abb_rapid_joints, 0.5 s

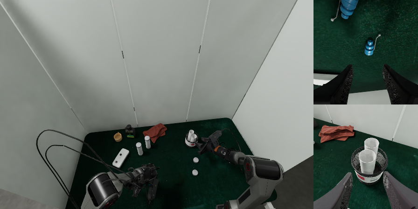R joints -13 99 -32 -62 -42 29, 381 -259 129, 74 44 -51, 51 -86 -1, 51. L joints -55 105 -51 22 59 41, 190 162 73, 12 40 -91, -95 31 1, 50. Camera -80 37 975, 70 -4 -71, -8 -100 -3
T_ROB_R: MoveAbsJ [-12.7,99.3,-32.3,-62.4,-41.9,28.7], vmax, fine, tool0;
T_ROB_R: g_MoveTo 51.5;
T_ROB_L: MoveAbsJ [-54.6,104.5,-51.0,21.6,58.6,40.6], vmax, fine, tool0;
T_ROB_L: g_MoveTo 50.2;

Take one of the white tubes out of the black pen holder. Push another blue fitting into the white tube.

T_ROB_R: MoveAbsJ [-8.7,107.0,-36.1,-52.4,-44.7,20.7], vmax, fine, tool0;
T_ROB_R: g_MoveTo 50.0;
T_ROB_L: MoveAbsJ [-56.2,109.8,-47.1,25.2,50.2,37.6], vmax, fine, tool0;
T_ROB_L: g_MoveTo 49.7;
